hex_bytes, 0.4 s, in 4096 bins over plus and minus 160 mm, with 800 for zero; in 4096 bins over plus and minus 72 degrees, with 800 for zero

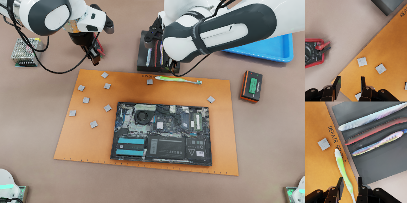R 81 635 459, 2 100 1, 41 -1 91, 30. L -230 609 473, -1 100 0, 62 0 -79, 40. Camera 709, 0 90 43, 100 0 0

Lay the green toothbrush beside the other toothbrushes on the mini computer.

79F78E91D7FE7FC712AB28008008008008008008B3
